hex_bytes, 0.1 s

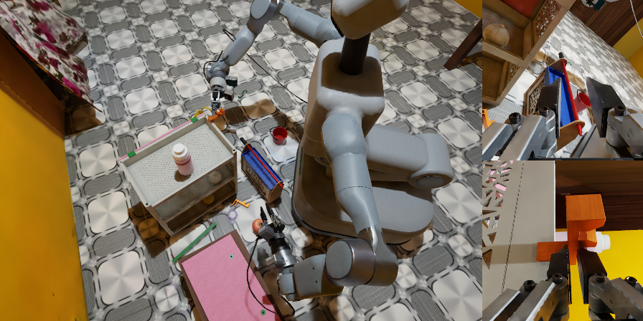R -122 931 765, -7 -1 -100, 1 -100 1, 8. L 89 1005 370, -27 16 95, 71 -63 31, 23. Camera 1366, 0 87 50, 100 0 0

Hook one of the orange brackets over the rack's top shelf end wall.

7FF7F6801800800800FFF800800800800800800C25
